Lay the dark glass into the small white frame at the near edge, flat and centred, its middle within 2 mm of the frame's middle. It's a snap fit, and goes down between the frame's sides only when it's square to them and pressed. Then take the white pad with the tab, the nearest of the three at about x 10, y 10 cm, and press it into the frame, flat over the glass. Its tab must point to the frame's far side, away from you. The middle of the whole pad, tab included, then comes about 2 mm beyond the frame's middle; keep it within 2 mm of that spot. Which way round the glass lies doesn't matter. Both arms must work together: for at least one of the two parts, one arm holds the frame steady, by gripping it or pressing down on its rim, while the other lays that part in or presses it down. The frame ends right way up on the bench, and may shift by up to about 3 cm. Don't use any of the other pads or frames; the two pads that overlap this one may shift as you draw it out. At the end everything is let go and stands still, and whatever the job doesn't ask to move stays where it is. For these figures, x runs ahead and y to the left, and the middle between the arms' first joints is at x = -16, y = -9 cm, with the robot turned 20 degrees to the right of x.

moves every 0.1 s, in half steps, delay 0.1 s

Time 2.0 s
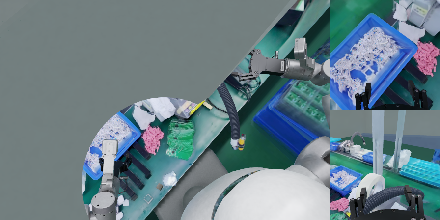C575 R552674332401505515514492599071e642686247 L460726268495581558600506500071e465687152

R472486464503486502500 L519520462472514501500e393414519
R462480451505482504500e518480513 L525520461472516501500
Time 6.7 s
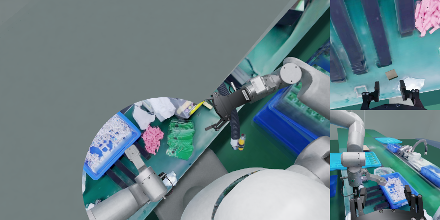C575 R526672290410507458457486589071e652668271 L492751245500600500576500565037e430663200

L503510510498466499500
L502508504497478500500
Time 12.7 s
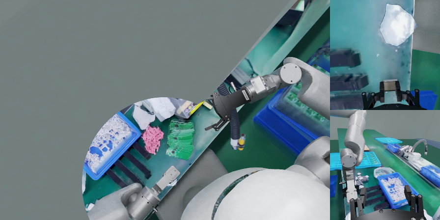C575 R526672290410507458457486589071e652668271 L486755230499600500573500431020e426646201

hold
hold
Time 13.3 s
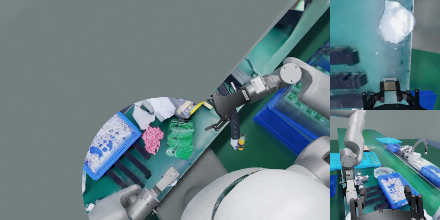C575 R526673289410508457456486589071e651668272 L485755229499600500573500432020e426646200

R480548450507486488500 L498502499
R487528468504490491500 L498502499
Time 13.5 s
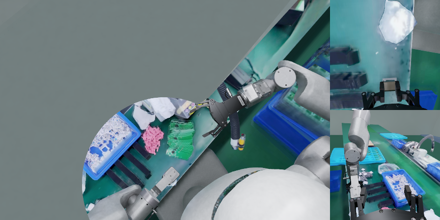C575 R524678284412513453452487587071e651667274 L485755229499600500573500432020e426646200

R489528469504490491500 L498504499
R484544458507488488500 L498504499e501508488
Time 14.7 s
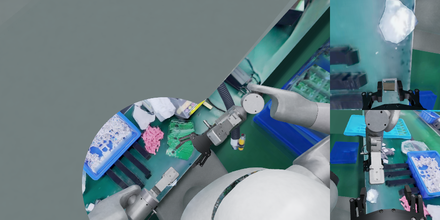C575 R517706263428539443435488575071e643675282 L485756229500600500573500432028e426647199

R491536476505498494500 L500500500500500500513
R491554473509496492500 L500500500500500500514
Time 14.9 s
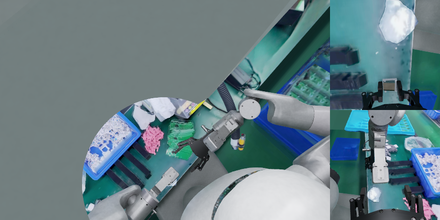C575 R516711260429542444434488574071e642677281 L485756229500600500573500432028e426647199

R488560466509496492500 L500500500500500500509
R490538480506498495500
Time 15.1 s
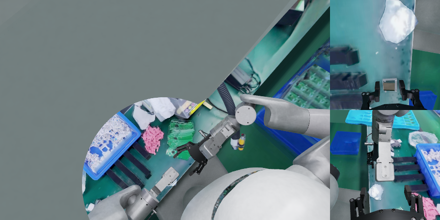C575 R516717257432547444432487572071e640679281 L485756229500600500573500432038e426647199

R489536479507496498500 L497500498
R487556475514494495500 L495500494
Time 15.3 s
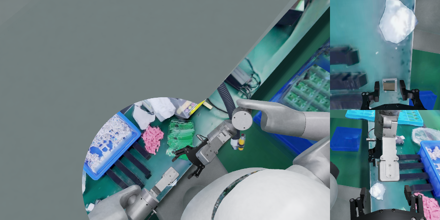C575 R515721255433550445431486571071e638682280 L485756229500600500573500432039e426647198

R484560465514492495500 L494498491
R487536478508494499500 L498498493
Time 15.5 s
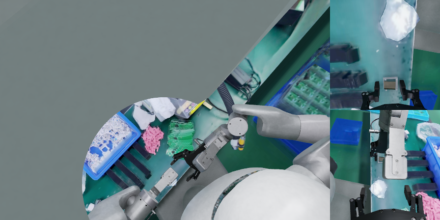C575 R514727252436554446429483568071e636684279 L484756228499600500573500432039e426647198

R481532473504498501500 L496498495
R473544462507498500500 L496500492
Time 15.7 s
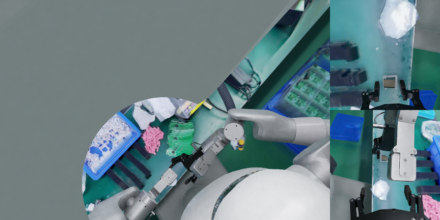C575 R512731250437556447427481566071e634686279 L484756227499600500573500432039e426646197

R470546450504496501500 L494500491e498502476
R479528469 L498498493e500504477
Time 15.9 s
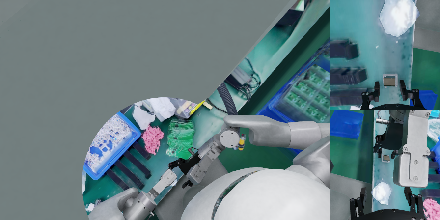C575 R510736246437558448427479565071e632689277 L483756227499600500573501432039e426646195

R478524466500498500500 L502500494
R468534456503498500500 L501502498
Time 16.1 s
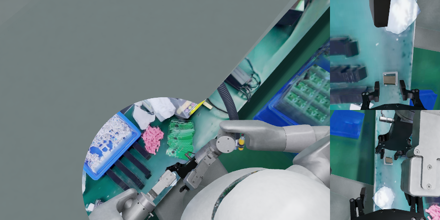C575 R508739242438558448426478564071e629692275 L482756226499600500574501432039e426647193

R464534448502498501500e464536465 L500504497
R475522463e475524471 L500504497
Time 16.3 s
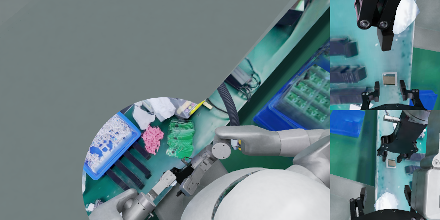C575 R505743238438559448425477563071e626695273 L482756226499600500573501432039e426647193

R480518467 L501502496
R480522470500498500500
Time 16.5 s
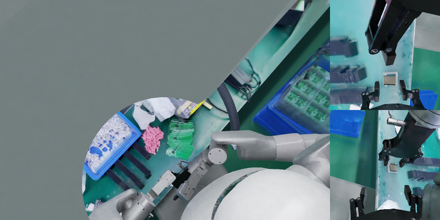C575 R503745235438559448425477562071e624697270 L482757226499600500573501432039e426647193

R482518471
R484514478
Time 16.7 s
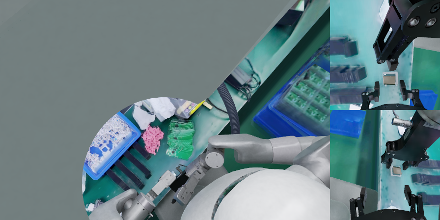C575 R501748232439559448425477562071e622698269 L482757226499600500573501432039e426647193

R488512483502500501500
R490510487
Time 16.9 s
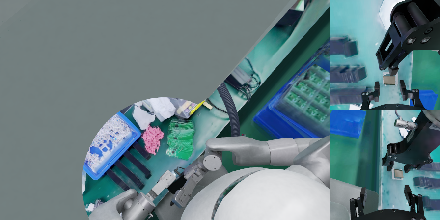C575 R500749230439559448425476562071e620699268 L482757226499600500573501432039e426647193

R491508486
R491506488
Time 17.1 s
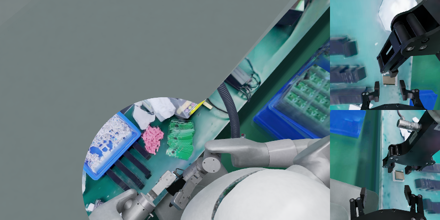C575 R499750229438559448425476561071e619700268 L482757226499600500573500432039e426647193

R491506488
R491508488
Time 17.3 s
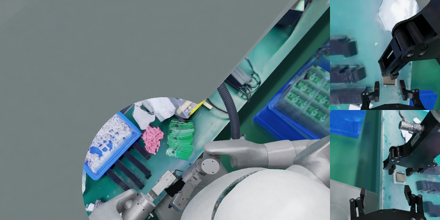C575 R498751228438559448425476561071e619700267 L482757226499600500573500432039e426647193

R494506491500498500500
R496504495 L500500500500500500481e502506491
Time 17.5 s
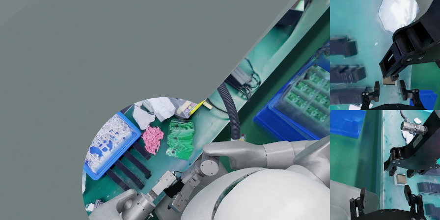C575 R498751227438559448425476561071e618701267 L482757226499600500573500432039e426647193

L500500500500500500481e502506491
L500500500500498500487
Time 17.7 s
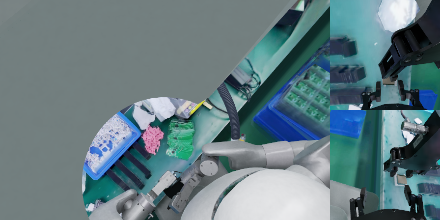C575 R497752227439559448425476561071e618701267 L482757226499600500573500432030e426647192

L499500502500500500495
L499500502500500500494
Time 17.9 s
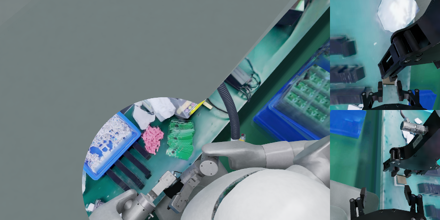C575 R497752226439559448425476561071e617701267 L483757225500600500574500432026e426647192

L499500502500500500494
L499500502500500500504
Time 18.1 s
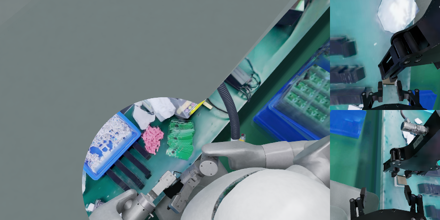C575 R497752226439559448425476561071e617701267 L483757226500600500574500432026e426647192

hold
hold
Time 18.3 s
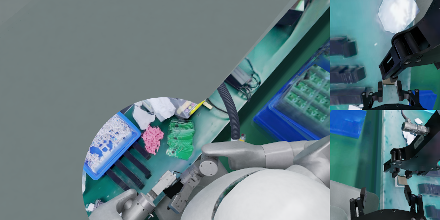C575 R497752226439559448424476561071e617701266 L483757226500600500574500432026e426647192

hold
R487504490
R477508480
R482504484
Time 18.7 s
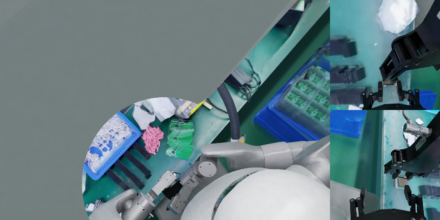C575 R496753225439559447424476560071e616702266 L483757226500600500574500432026e426647192

R486506489
R484510491
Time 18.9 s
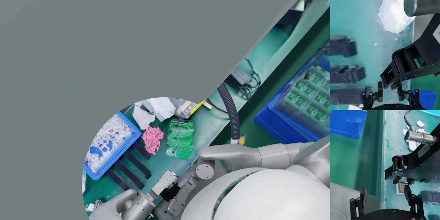C575 R494753223439559447424476560071e614703265 L483757226500600500574500432026e426647192

R483508489
R488508493
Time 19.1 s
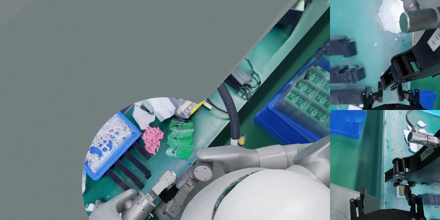C575 R493754222439559447424476560071e613703264 L482757226500600500574500432026e426647192

R492510497
R496508499
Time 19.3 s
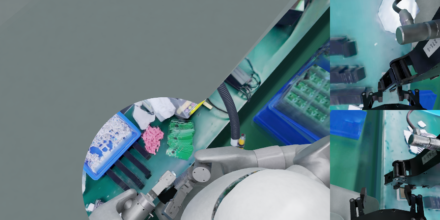C575 R492755221439559447424476561071e611704264 L482757226500600500574500432026e426647192

R497506500
R499508502
